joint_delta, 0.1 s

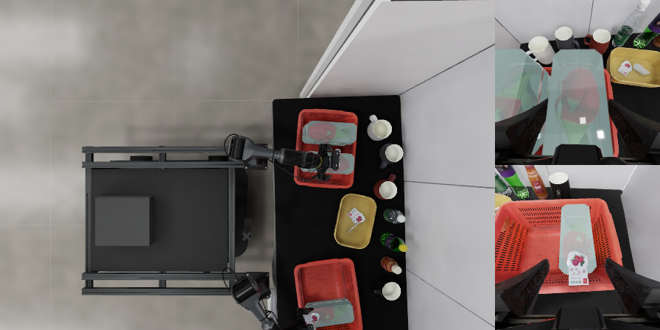R joints -59 61 -39 44 60 -81, 227 -412 152, 68 7 -73, 10 -100 -1, 98. L joints -11 66 -62 5 55 -7, 301 269 205, 57 -5 -82, -9 -100 0, 99. Camera -14 244 2011, -2 1 -100, 100 -1 -2

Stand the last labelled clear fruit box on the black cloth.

R500500500500500500501 L501502504499510501501
